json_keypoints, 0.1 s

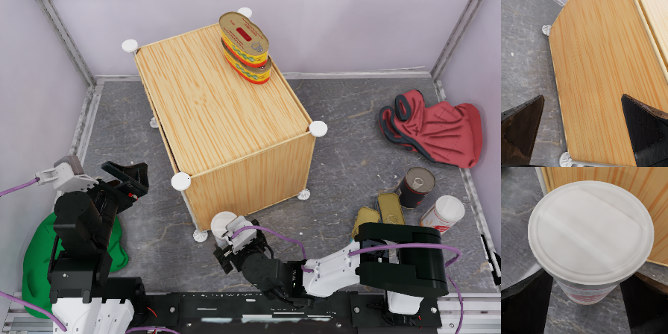R 157 81 88, 76 61 -22, 63 -77 5, 66. L 237 292 254, 98 4 -20, 15 -82 56, 84. Camera -156 1 961, 50 3 -86, 1 -100 -3
{"right": {"points": [65.2, 8.3, 115.2, 129.5, 114.4, 86.3, 183.6, 48.2, 90.1]}, "left": {"points": [119.9, 287.3, 278.1, 245.1, 249.6, 283.2, 229.8, 334.6, 225.2]}}

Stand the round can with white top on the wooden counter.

{"right": {"points": [64.2, 9.6, 131.9, 136.0, 108.6, 109.0, 176.8, 57.5, 109.7]}, "left": {"points": [119.9, 287.3, 278.0, 245.0, 249.6, 283.2, 229.9, 334.6, 225.3]}}
